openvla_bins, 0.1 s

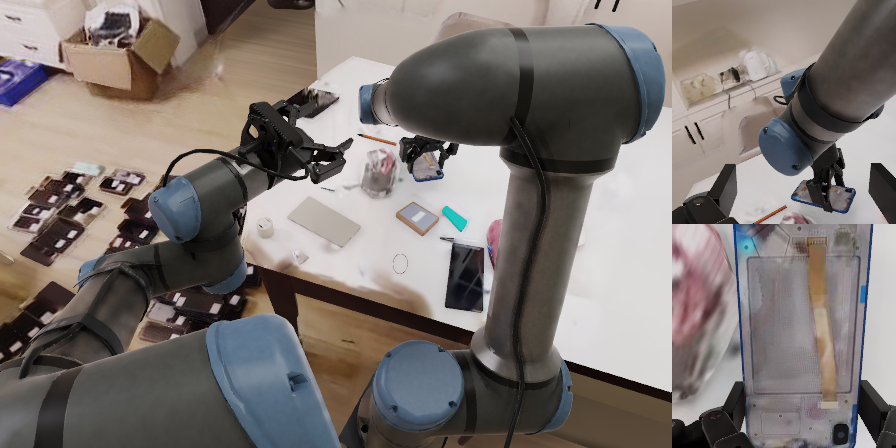R 226 -142 1092, 1 63 78, 98 -15 11, 75. L -6 -168 722, 67 -51 54, 69 70 -18, 87. Camera 818, -1 -62 -78

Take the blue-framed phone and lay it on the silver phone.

128 125 125 128 128 128 100 128 128 128 128 128 128 255
